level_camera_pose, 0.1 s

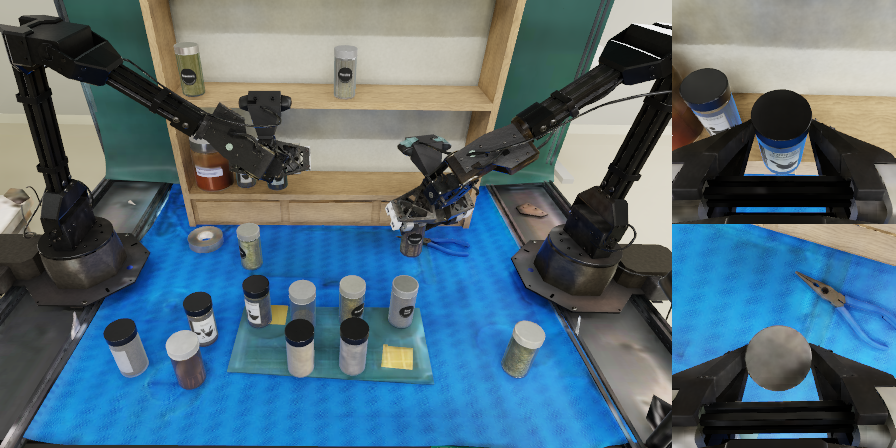R 163 500 674, -17 87 46, 95 1 32, 44. L -117 425 803, -1 45 90, 100 -2 3, 41. Camera 603, 1 59 81, 100 -2 0
R541625418483587546595501532044 L471606451499545590600498503041

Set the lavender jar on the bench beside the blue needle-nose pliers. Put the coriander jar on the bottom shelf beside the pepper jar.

R541630420483587547594500534032 L471608455499544590600499502031
